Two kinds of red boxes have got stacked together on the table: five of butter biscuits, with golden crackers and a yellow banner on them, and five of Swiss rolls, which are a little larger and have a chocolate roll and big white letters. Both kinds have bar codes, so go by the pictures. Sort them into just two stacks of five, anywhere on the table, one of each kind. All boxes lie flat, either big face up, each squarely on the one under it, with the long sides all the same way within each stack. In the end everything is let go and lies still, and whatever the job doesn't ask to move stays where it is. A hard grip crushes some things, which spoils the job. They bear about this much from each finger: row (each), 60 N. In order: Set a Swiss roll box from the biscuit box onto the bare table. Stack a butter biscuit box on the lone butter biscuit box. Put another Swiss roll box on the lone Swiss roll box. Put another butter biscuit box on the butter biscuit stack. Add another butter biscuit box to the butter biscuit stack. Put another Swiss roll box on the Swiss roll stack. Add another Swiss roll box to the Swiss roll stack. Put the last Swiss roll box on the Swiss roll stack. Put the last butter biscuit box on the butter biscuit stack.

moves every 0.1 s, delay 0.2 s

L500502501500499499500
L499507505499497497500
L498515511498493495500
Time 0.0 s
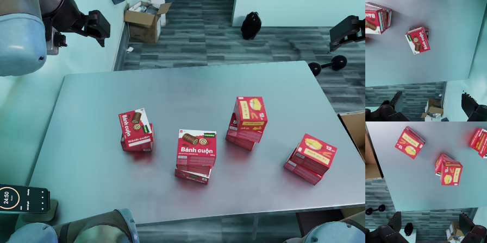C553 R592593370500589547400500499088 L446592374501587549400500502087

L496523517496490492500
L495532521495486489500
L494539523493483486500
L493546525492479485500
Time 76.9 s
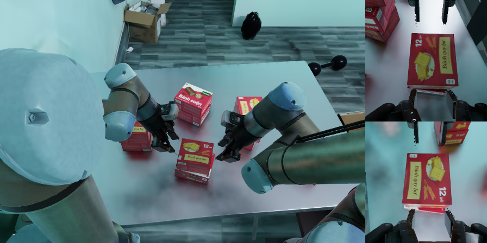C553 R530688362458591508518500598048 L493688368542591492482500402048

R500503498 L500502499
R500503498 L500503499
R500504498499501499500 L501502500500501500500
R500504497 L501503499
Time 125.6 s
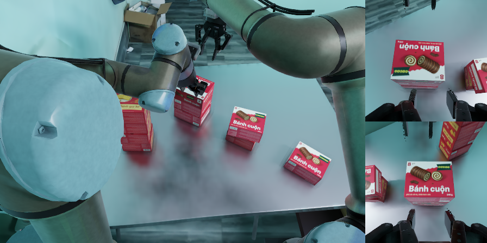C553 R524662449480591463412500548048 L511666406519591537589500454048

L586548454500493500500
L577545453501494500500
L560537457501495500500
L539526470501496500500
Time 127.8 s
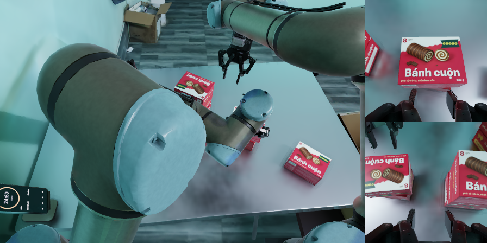C553 R549680432483591461409501540048 L554690382514591540594500466048

R535521459500496501500
R521512474
R509504488
R502499497
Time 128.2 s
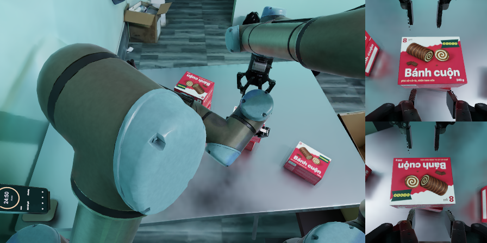C553 R564690415485590460406500535048 L554690382514591540594500466048

hold
hold
hold
hold
hold
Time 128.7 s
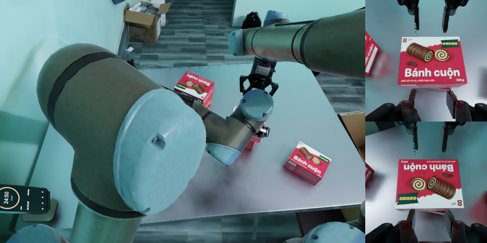C553 R566690413485590460406500534048 L554690382514591540594500466048

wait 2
R500506500 L501506500
R501512500 L502512501
R501517501 L502517501
R501519500500499499500 L502517501
R501519500 L503516501500499500500
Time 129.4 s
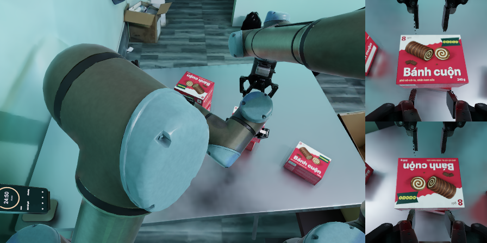C553 R566692413485591461406500534048 L554692382514591539594500466048

R501519500 L503516501
R500518500499499500500 L503514502
R500514500 L502510502
R499508495 L503505505
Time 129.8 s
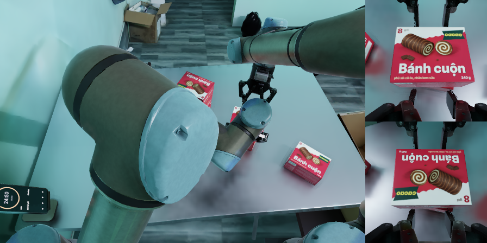C553 R566698414486591461406500534048 L555698382514591539594500467048

R497504492 L504501509
R497502492 L503499508
R497500496 L502499506
R498499497 L501499504
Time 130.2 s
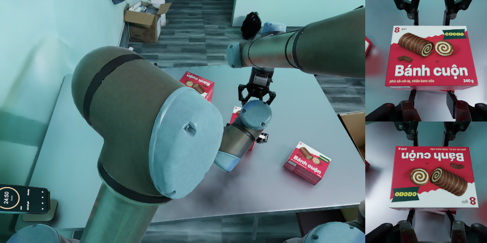C553 R566701412487591460406501533048 L556700384514591540594500467048

R498498497 L502498504
R498497498 L501497502
R498492499 L500491502
R498487499 L500485502
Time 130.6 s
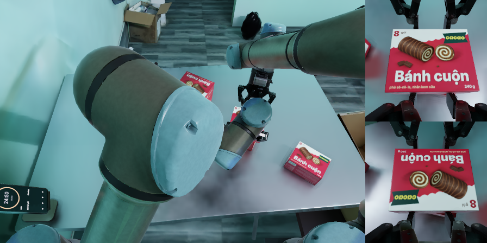C553 R566700411487591460406500533048 L556700385514591539594500466048

R498483500 L501480502
R498483500 L501479502
R498483500 L501480502
R498489500 L501486502
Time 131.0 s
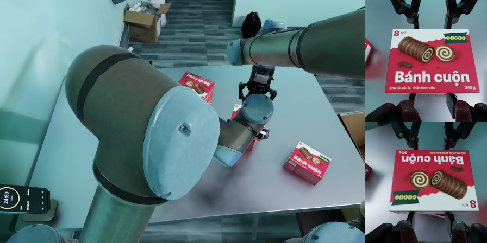C553 R566696411487591460406501533048 L556697385513591539594501466048

R498494501 L501492502
L501496502
L501496502
L501497502
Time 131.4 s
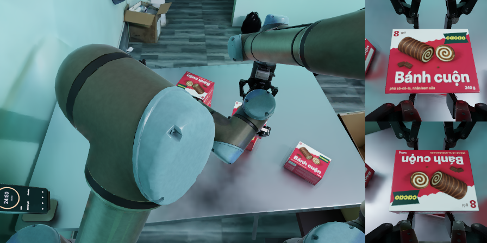C553 R566693411487591460406500533048 L556693385514591539594500466048

L501498501
hold
hold
hold
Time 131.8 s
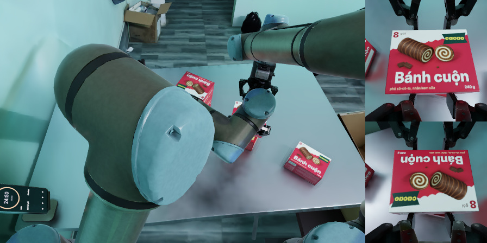C553 R565692411486591460406500533048 L556692386514591539594500467048

hold
R497497502 L496495502
R494492504 L493491505
R491489505500501500500 L490488506
R491488505 L489490506500501500500
R490488505 L489489506
R490487505500501500500 L489489506500502500500
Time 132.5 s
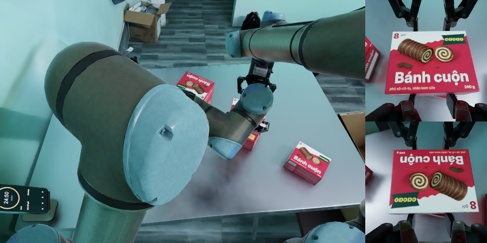C553 R563690412486591460406501533048 L554689387514591540594500466048

R491488505 L489489506
R491488504500502500500 L489489506
R491488505 L489489506500501500500
R491487505500502500500 L489489506
